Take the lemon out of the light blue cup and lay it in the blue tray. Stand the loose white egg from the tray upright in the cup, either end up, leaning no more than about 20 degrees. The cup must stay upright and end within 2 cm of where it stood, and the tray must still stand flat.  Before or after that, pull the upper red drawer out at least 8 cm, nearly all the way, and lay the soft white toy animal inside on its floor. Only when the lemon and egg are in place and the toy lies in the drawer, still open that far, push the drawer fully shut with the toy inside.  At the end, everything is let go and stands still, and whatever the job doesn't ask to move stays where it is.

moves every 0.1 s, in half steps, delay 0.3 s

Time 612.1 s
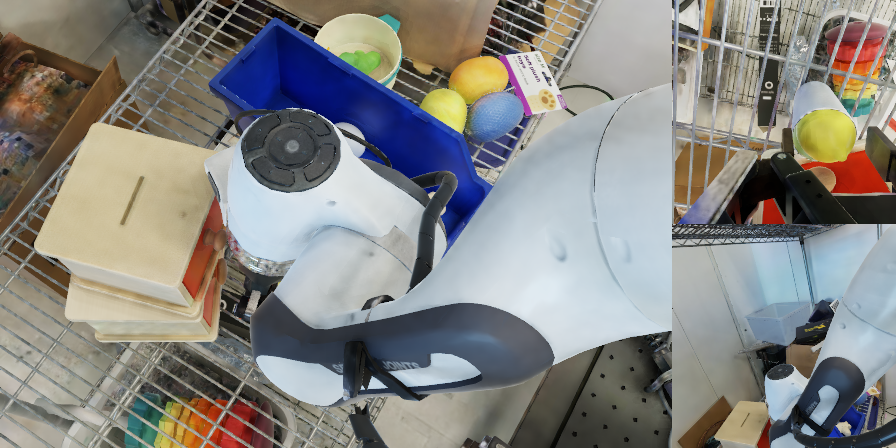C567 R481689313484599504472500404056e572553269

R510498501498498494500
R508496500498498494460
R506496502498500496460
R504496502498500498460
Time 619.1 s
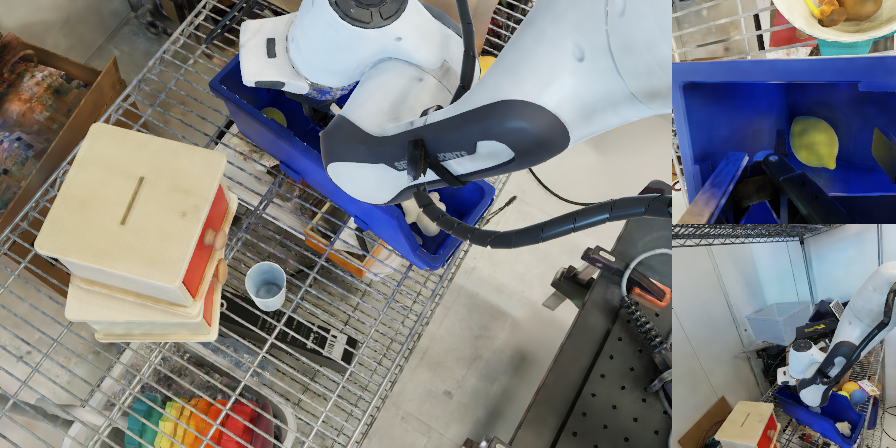C567 R489688374480594527573533440069e579568295

R543482478491502473500
R527490491497500486500
R514492497500500492500
R510492499
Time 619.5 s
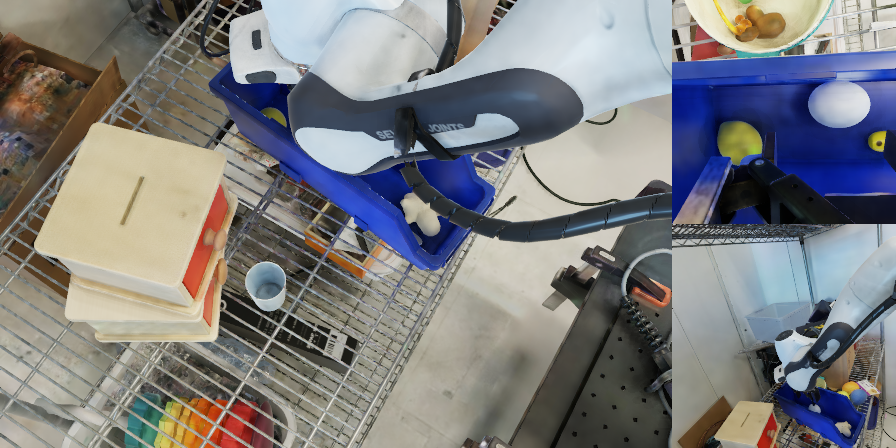C567 R501683365506599514577504436078e580562292

R506492498
R506492500
R504492498
R502492498
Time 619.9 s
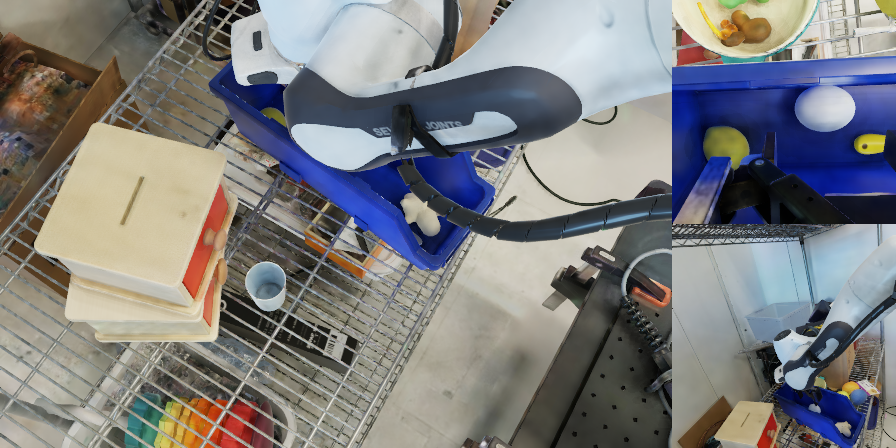C567 R503683365510599512577501436078e580562292

R502494498
R502494498
R502496498
R502496498
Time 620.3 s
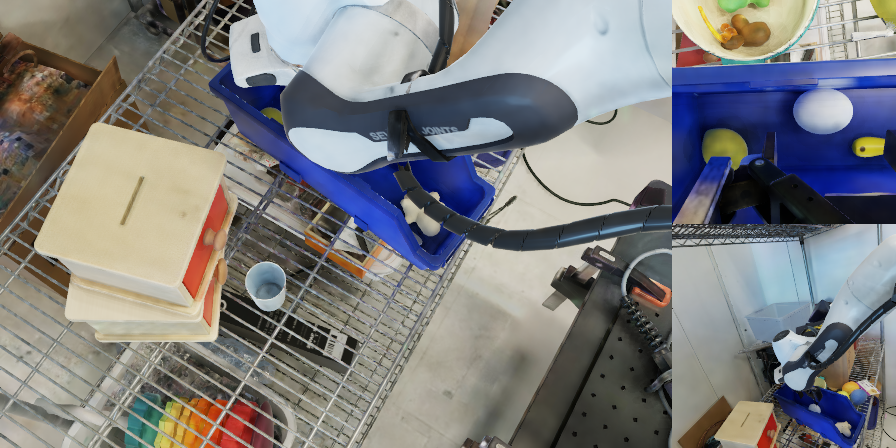C567 R503683365511598514577500436078e579562291

R500498496
R500498496
R500500496
R500500496
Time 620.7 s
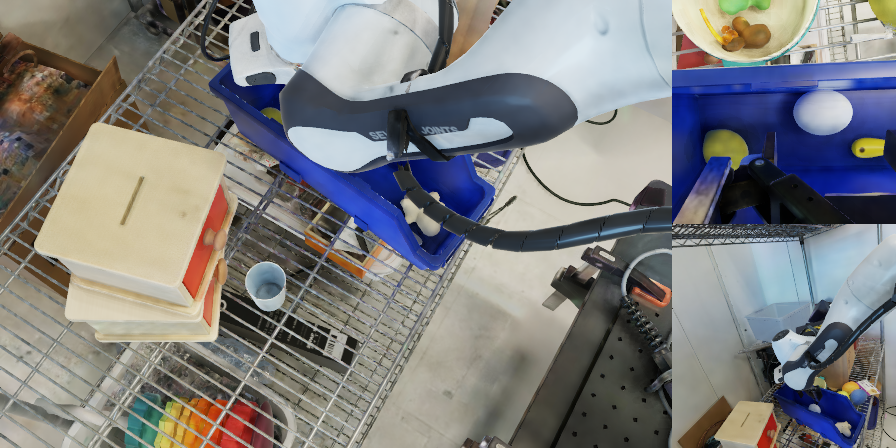C567 R503682365512598514577500436078e579562291

R500502496
hold
hold
hold
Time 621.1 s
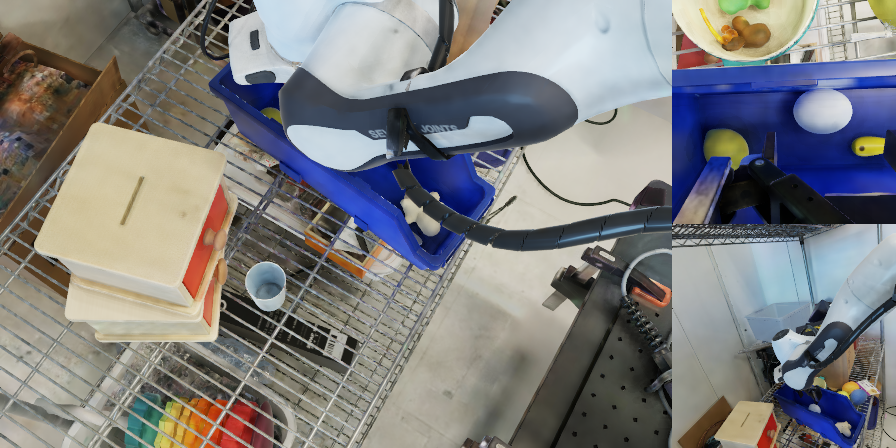C567 R503682365511598513577500436078e579562291

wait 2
R502514498
R504526498
R506556502500502502500
R506582508
R501594514
R499598522502502506500
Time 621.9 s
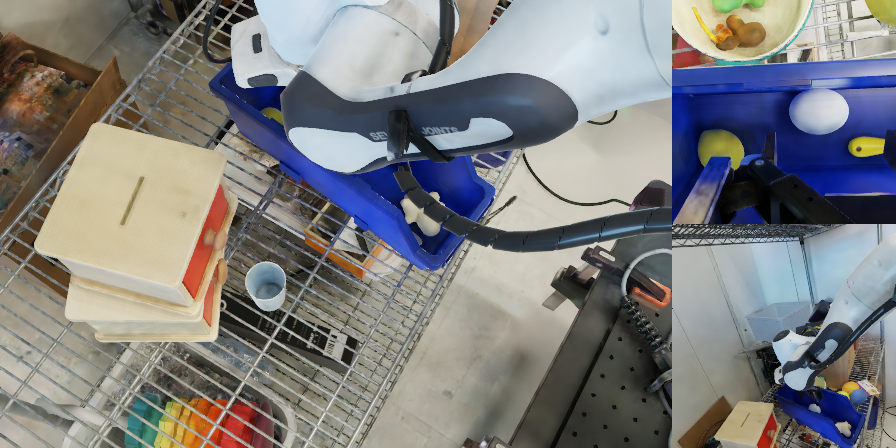C567 R504683364512598513577499436078e579562291

R495578524504502506500
R488554527504502508500
R480532527506502508500
R479518525506502506500
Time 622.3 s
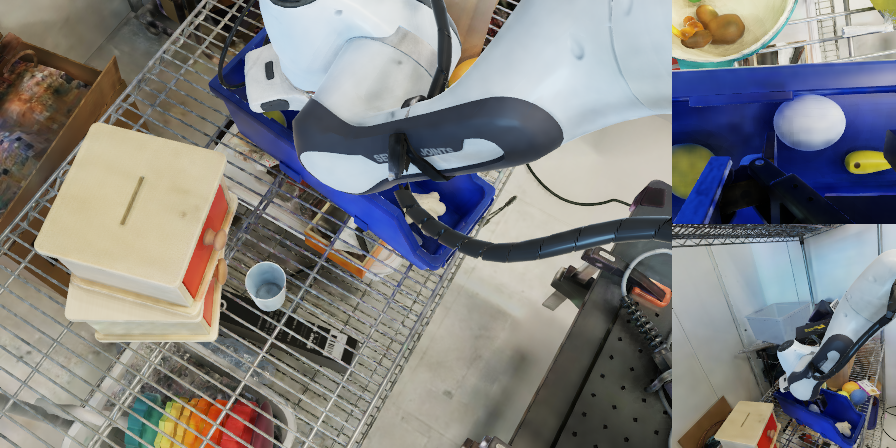C567 R507694362513599511577497436078e578566292

R479512523504502506500
R479512523504502506500
R481512521504502506500
R483514521504502504500
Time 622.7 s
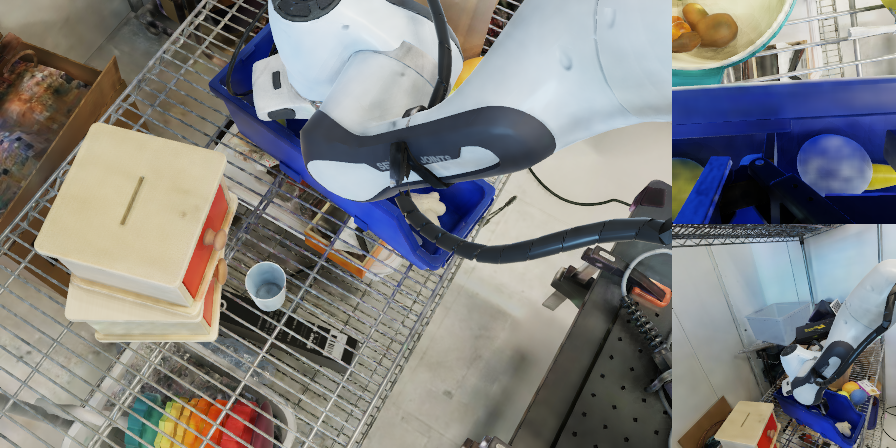C567 R508698363513599511576497436078e577569293

R485514517504502504460
R489512513504502504460
R494508508502500502460
R498502504502500502460
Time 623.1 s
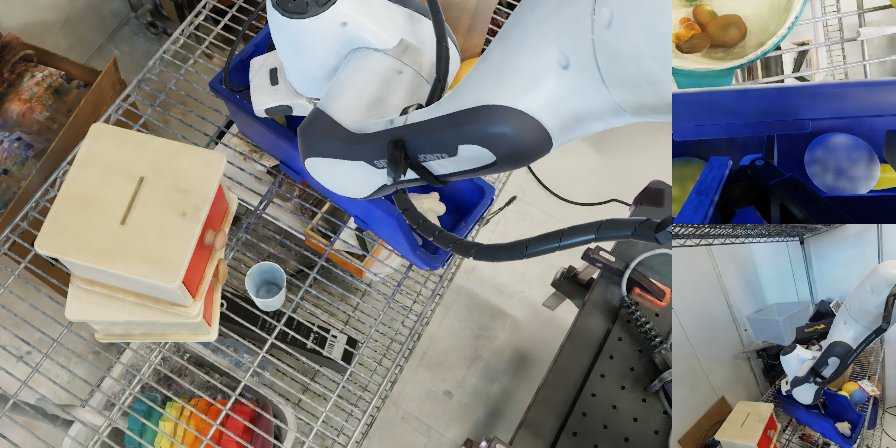C567 R506698364512599511576498435077e577570294

R500496502500500500460
R500494500500500500460
R502494498500500500465
R502496496500500498475
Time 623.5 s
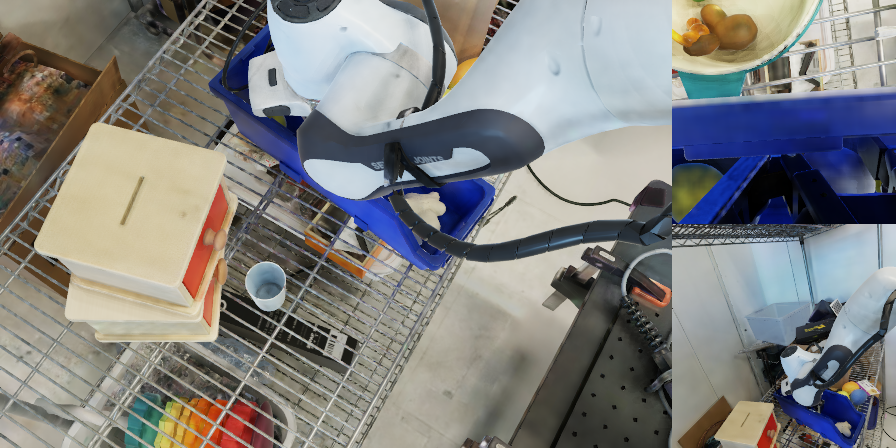C567 R505700366510599512576500435040e577572294

R504498496500500498484
R504498496500500498494
R504498496
R504498496
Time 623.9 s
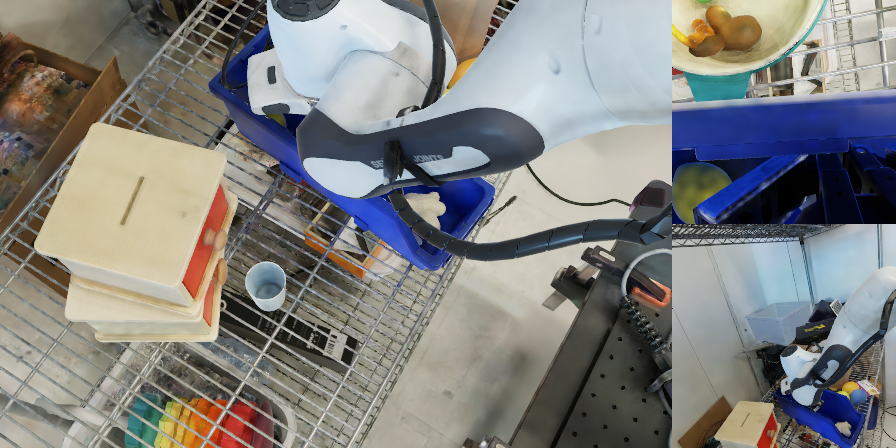C567 R505700366510599513576501435003e577572294

R504498496
R504498496
R504498496
R504498496
R504498496
R504498496
R504498496
R504496498
R504496498
R504496500
R504496500
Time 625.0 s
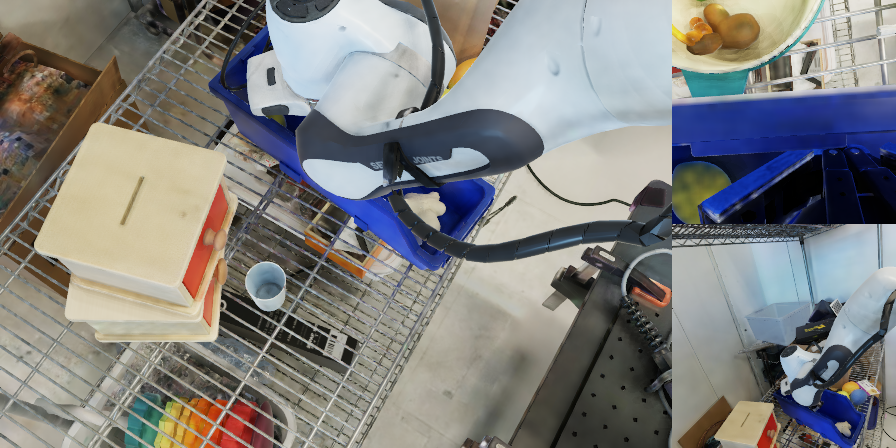C567 R505700366510599513576500435000e576572294

R502496500
hold
hold
hold
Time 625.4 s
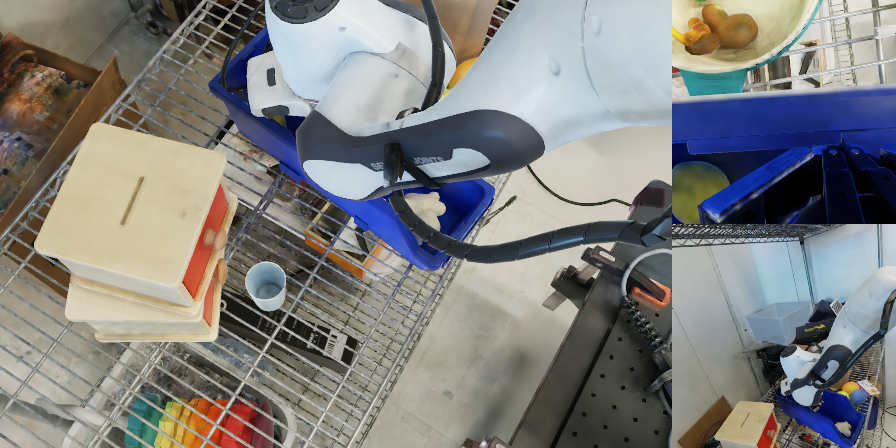C567 R505700366511599513576500435000e577572294

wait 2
R500492500
R498484500
R496460496
R494440492
R493420488500500500540
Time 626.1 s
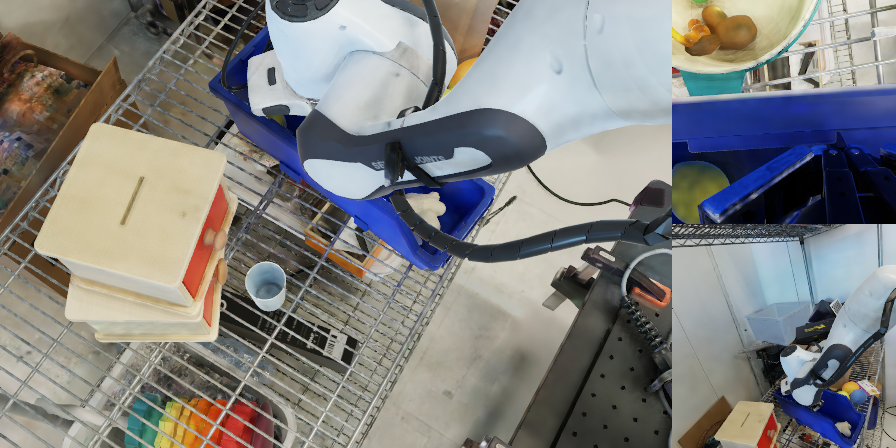C567 R505699366511599513576500435000e577571294

R491408485498500500540
R495422484498500500540
R497438486498500502540
R499468486498500502540
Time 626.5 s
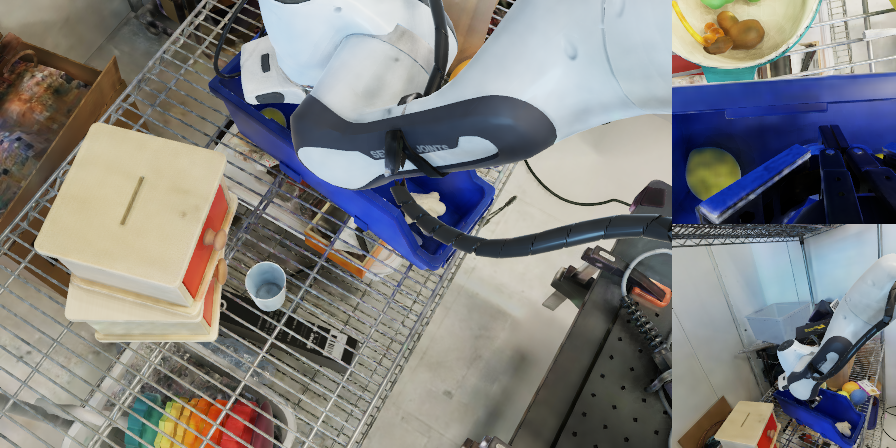C567 R504691366511599513576500435008e578567293

R501490488498500502540
R499502490496500502537
R496506492498500502528
R494504494498500502519
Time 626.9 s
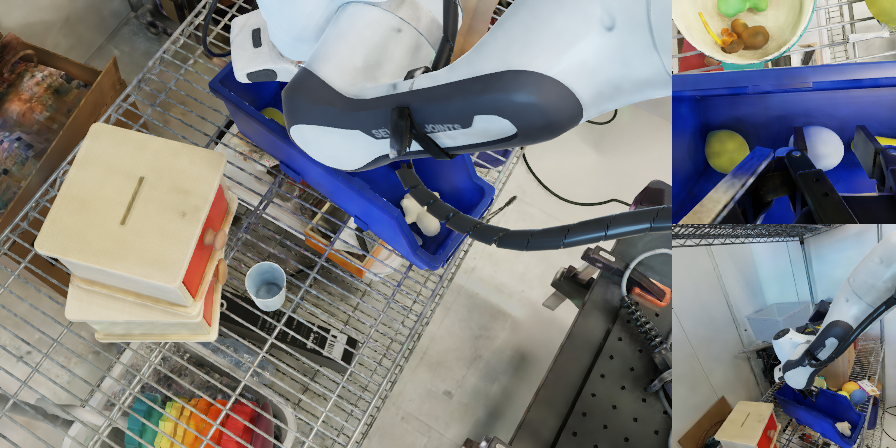C567 R504681365511598514576501435045e579561290

R492504496498500502510
R492502498
R494502498
R494502500
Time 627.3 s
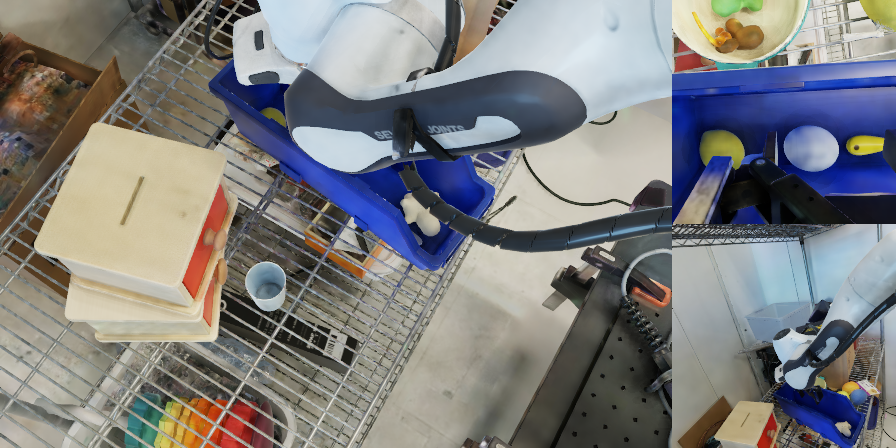C567 R504681364511598513576500435078e579560290

R496502502
R496502502
R498502502
R498502502
